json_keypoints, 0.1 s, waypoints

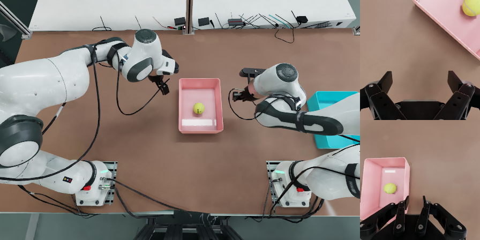R 361 -249 189, 19 13 -97, 1 -99 -13, 45. L 416 162 221, 0 0 -100, -79 -61 0, 88. Camera -31 41 1046, 31 2 -95, 0 -100 -2
{"right": {"points": [338.0, -264.1, 305.4, 361.1, -216.5, 193.0, 361.7, -280.5, 184.6]}, "left": {"points": [415.9, 161.5, 341.2, 372.7, 128.3, 221.3, 458.4, 194.8, 221.0]}}

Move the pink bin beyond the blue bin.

{"right": {"points": [350.0, -203.7, 274.3, 371.8, -152.7, 163.2, 371.2, -215.9, 152.6]}, "left": {"points": [414.9, 162.2, 341.3, 372.5, 128.8, 221.2, 458.4, 195.0, 221.4]}}
